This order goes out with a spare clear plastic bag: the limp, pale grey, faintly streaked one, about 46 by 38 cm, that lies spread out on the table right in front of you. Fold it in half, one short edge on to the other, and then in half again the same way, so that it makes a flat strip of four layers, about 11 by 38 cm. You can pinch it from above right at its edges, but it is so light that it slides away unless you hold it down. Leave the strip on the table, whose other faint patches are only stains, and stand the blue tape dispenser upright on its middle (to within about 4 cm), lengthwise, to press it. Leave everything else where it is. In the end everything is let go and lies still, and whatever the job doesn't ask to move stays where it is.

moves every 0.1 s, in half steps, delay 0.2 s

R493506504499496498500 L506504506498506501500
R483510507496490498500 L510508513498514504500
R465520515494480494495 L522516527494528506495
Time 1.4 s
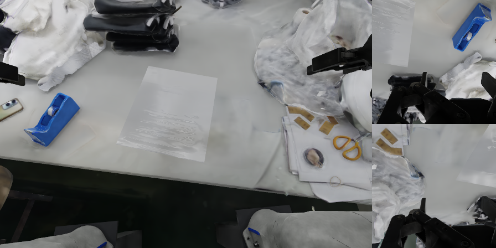C562 R589577331497588547400501493088e582533181 L408577315496589546400500492087e432534167

R451528523491472492495 L533522541493540508495
R434538533490462490491 L544528558490552510491
R424544541486456487494 L550532571488562511494
R418548547485450486491 L552534579486568515491
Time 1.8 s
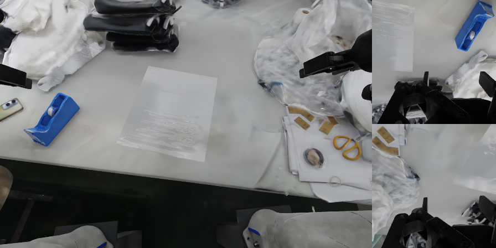C562 R583582333495590544402503482081e586530185 L412581318499590544400495508081e428531171

R417546552485448486495 L550534584484572516495
R416544555484448484491 L550534587484572516491
R417544557482448485495 L549534590485572518495
R415544558482448485491 L547534591485572518491
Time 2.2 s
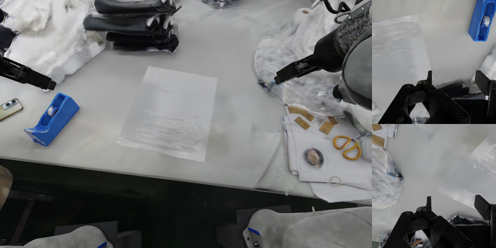C562 R572589337491593536408507461071e590523194 L419586326506593537408491538070e420523181

R416544559483448487495 L547536591485572518495
R415544560483448487490 L546536589485574518490
R415544560483448487494 L546536589485574518495
R412546560483448487490 L547536586483572519490
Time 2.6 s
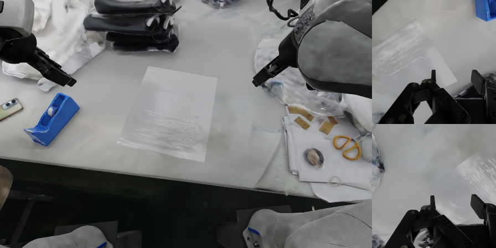C562 R560597342491596526422509438061e592514210 L427593336510596527428488569060e414514199

R412546560484448488495 L549536585483572519494
R412546560482448489491 L551536581480572518491
R412546560482448489495 L553534580480572518495
R412546560481450488491 L552534579479572516492
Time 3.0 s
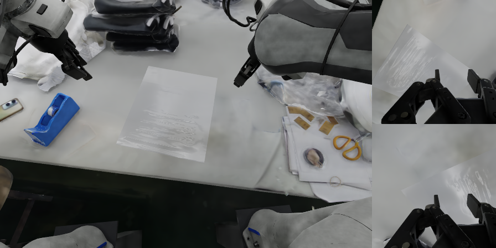C562 R547605348493598516442509419050e588509228 L435599347508598518459487590049e416509218

R414546556481450488495 L551534577479570516495
R422540549481456488492 L544530569483562514493
R431534544482462489500 L539524563485554513500
R447522533484470493500 L528516549487542510500
